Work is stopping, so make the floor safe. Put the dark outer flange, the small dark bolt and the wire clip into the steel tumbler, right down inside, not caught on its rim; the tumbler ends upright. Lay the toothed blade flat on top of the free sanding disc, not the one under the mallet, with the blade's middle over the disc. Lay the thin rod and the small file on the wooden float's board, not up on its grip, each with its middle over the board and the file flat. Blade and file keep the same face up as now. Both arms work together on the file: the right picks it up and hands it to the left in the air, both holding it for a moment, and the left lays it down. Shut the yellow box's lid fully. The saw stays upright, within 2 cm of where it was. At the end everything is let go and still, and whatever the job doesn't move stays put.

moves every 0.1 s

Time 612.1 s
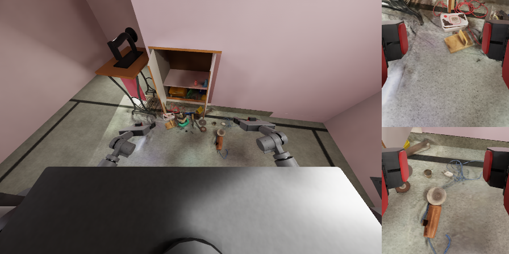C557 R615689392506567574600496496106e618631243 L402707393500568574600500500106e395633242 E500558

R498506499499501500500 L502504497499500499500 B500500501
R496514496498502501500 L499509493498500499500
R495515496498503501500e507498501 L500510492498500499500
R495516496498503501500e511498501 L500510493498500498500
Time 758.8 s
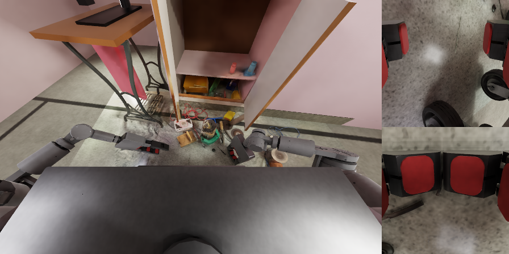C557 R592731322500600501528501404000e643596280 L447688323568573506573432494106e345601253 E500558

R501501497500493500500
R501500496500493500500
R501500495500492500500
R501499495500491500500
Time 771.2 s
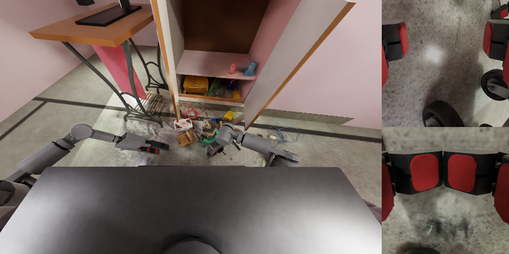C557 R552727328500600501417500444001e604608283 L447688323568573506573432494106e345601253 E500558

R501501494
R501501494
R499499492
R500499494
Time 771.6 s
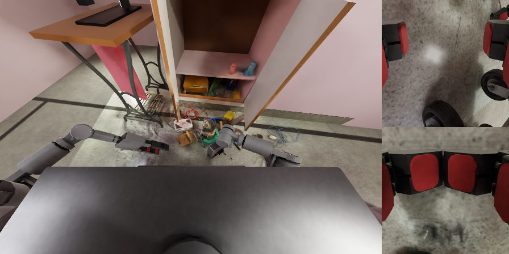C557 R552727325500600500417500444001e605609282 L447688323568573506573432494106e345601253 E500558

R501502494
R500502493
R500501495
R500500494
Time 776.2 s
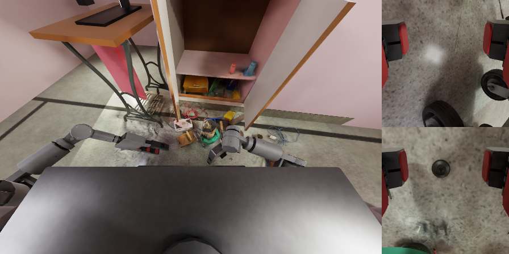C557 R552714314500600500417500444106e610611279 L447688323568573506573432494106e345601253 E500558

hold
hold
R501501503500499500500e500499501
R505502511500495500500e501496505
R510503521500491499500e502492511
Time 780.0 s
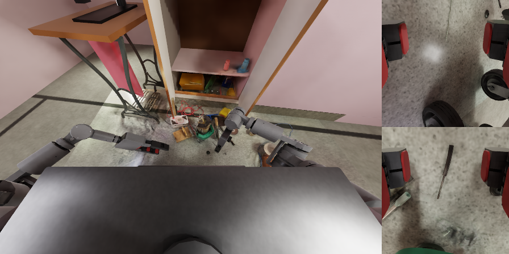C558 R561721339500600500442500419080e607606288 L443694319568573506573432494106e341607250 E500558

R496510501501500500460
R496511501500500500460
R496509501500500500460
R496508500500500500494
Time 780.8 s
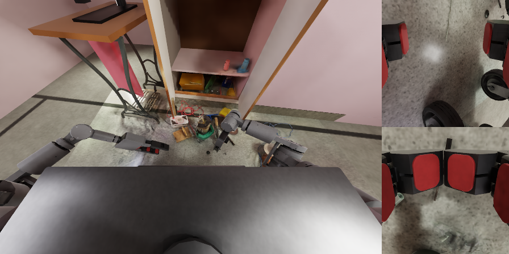C558 R559727339501600500441501419002e603607287 L443694319568573506573432494106e341607250 E500558

hold
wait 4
R500503500
R500505500
R500505500
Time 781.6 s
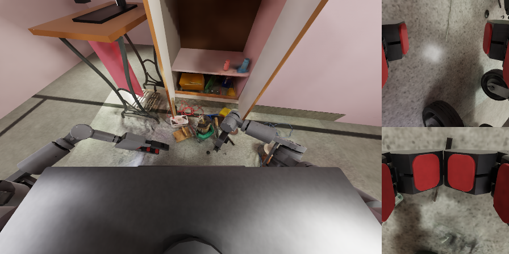C558 R559728339500600500441501419002e602607287 L443694319568573506573432494106e341607250 E500558

R500505499
R500505500
R500503500
R500502500
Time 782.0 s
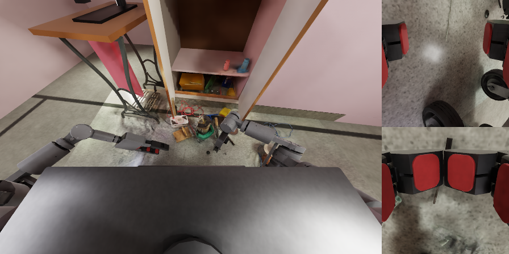C558 R559730339500600500441501419002e602607287 L443694319568573506573432494106e341607250 E500558

R500503500
R500504500
R500505500
R500504500
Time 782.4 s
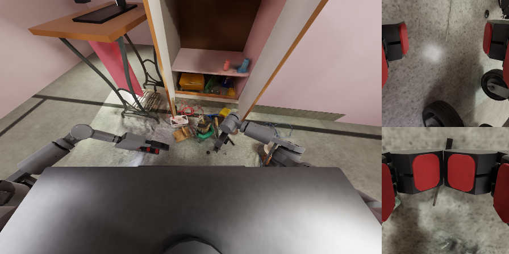C558 R559731339500600500441501419002e601608287 L443694319568573506573432494106e341607250 E500558

R500504500
R500504500
R500504500
R500504500
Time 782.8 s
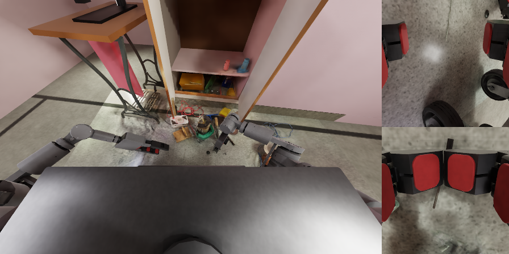C558 R559733340501600501441501419002e601608287 L443694319568573506573432494106e341607250 E500558

R499502500
hold
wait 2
R500501500
R500502500
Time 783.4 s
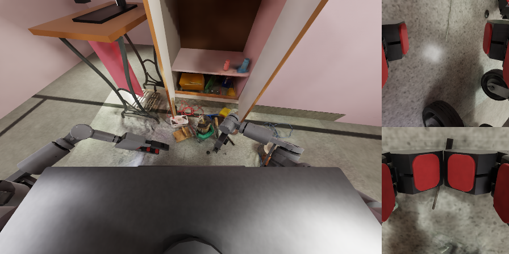C558 R559733339501600501441501419002e600608286 L443694319568573506573432494106e341607250 E500558

R500502500
R500503500
R500503500
R500503500
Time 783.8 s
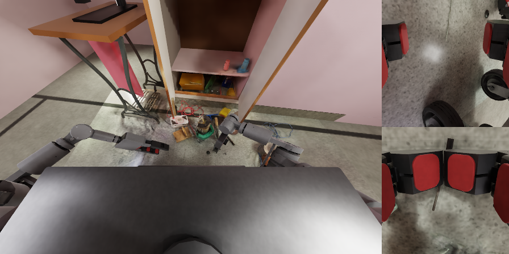C558 R559735340501600501441501419002e600608286 L443694319568573506573432494106e341607250 E500558

R500502500
R500502500
R500500500
R500500500
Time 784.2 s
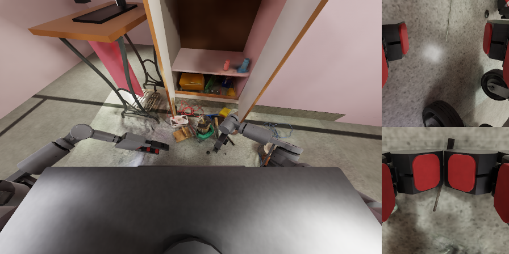C558 R559735340501600501441501419002e599608286 L443694319568573506573432494106e341607250 E500558

hold
R500500500
R500498500
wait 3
R500502500
R500502500
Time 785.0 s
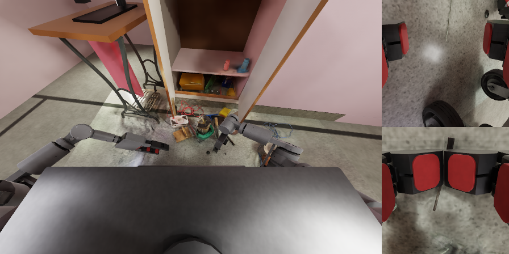C558 R558735340500600501442501419002e600608286 L443694319568573506573432494106e341607250 E500558

hold
hold
R500503500
R500503500
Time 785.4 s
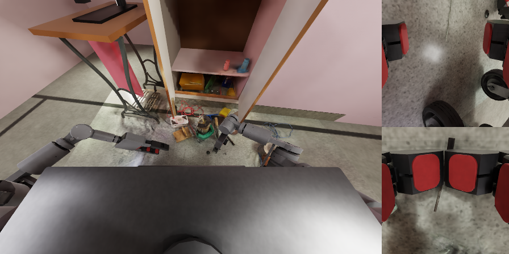C558 R559735340501600501441501419001e599608286 L443694319568573506573432494106e341607250 E500558

hold
R500499500
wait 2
R500500496500503500500
R500500492499507500500
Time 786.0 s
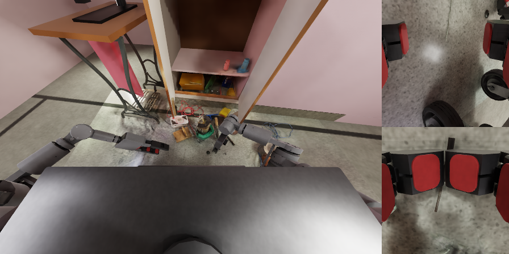C558 R558735339500600501439501421001e600609286 L443694319568573506573432494106e341607250 E500558

R500500491499508500500
R500500491500508500500
R500500491500508500500
R499500491500507500500
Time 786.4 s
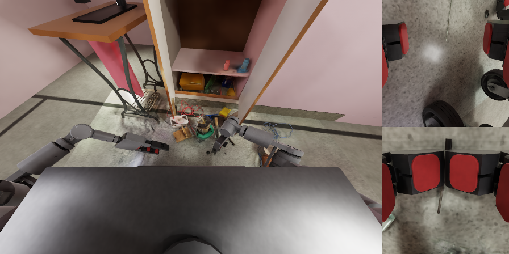C558 R558735335500600501430500428001e601611284 L443694319568573506573432494106e341607250 E500558

R500501491500507500500
R500501492500508500500
R500500491500508500500
R500499491500508500500
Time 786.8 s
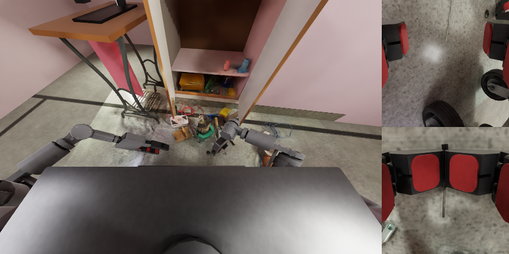C558 R557736332500600501423500436001e603613281 L443694319568573506573432494106e341607250 E500558

R500500491500508500500
R500501491500507499500
R500500491500507499500
R500499490500508500500
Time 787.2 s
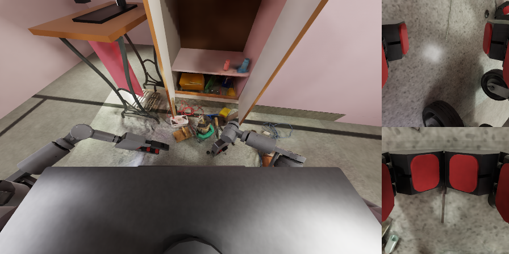C558 R557736328500600500416501445001e604615279 L443694319568573506573432494106e341607250 E500558

R500500491500508500500
R500500492500508500500
R500500491500508500500
R500500491500507500500
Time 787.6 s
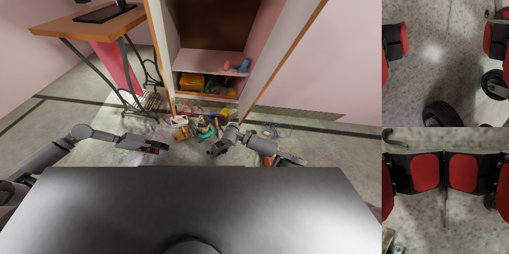C558 R557736324500600501410500455001e605617276 L443694319568573506573432494106e341607250 E500558

R500500491500508500500
R500502491500508500500
R500502491500508500500
R499500491500507500500
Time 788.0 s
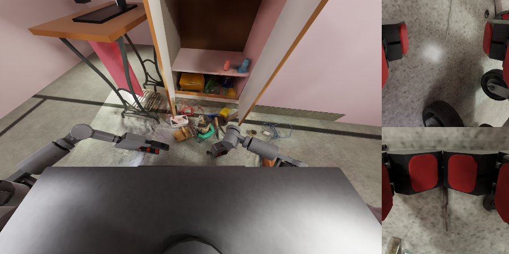C558 R556736321500600501406500465001e606619273 L443694319568573506573432494106e341607250 E500558

R500499494500504500500
R500501489499505500500e501504494
R500502492500507500500
R500503495500505500500
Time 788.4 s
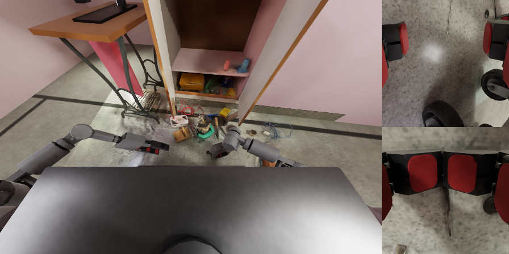C558 R556736319500600501404500472001e607620271 L443694319568573506573432494106e341607250 E500558

R500502495500505500500
R499500494500505500500
R500500494500504500500
R500501489498505500500
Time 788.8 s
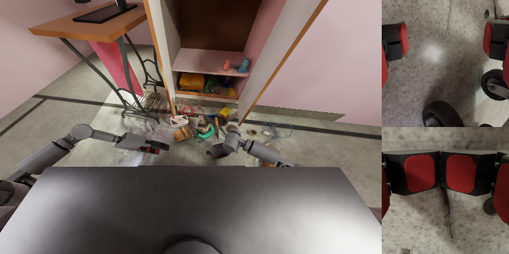C558 R556736317500600501402500478001e607621269 L443694319568573506573432494106e341607250 E500558

R501501492499504499500
R500503495500504500500
R500502496500504500500
R500500496500504500500
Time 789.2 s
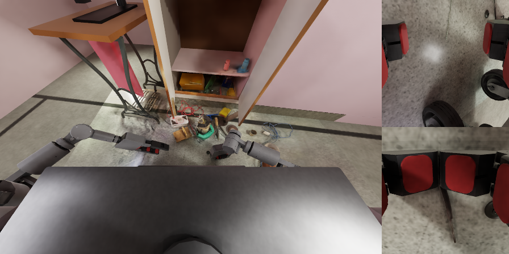C558 R556737316500600501402500483000e607622268 L443694319568573506573432494106e341607250 E500558

R500499496
R500499496500503500500
R500498496500504500500
R500500496500504500500
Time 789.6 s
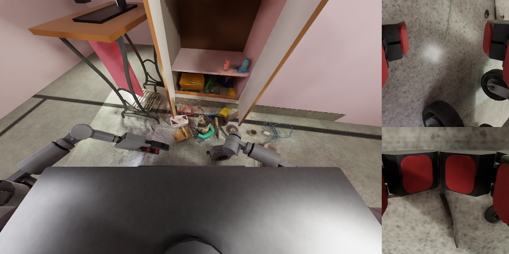C558 R556737312500600500401500488000e607623267 L443694319568573506573432494106e341607250 E500558

R500503496500503500500
R500502498
hold
R500499499
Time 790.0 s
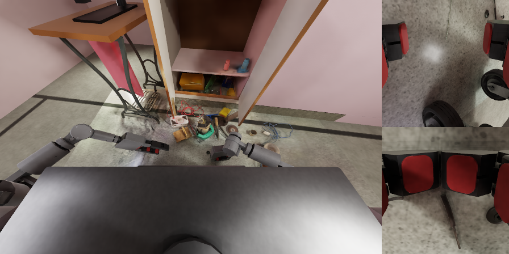C558 R556737312500600501401500490000e607623266 L443694319568573506573432494106e341607250 E500558

hold
R500499500
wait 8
R500497500
R500494500
R500491500
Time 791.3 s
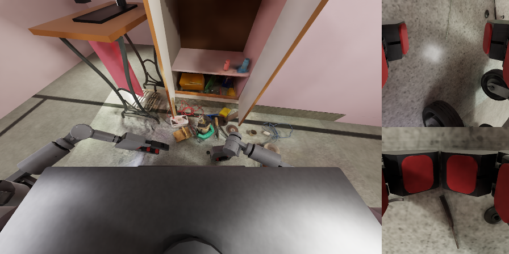C558 R556735311500600500401500490000e607623266 L443694319568573506573432494106e341607250 E500558

R501488501
R500483501
R500481500
R501483500500500500540
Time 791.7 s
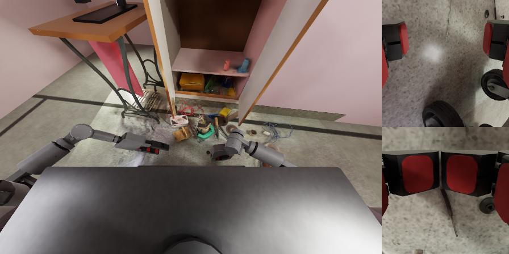C558 R556728311500600500401500490002e608622267 L443694319568573506573432494106e341607250 E500558

R501485500500500500540
R500487500500500500540
R500487500500500500540
R500492500500500500540
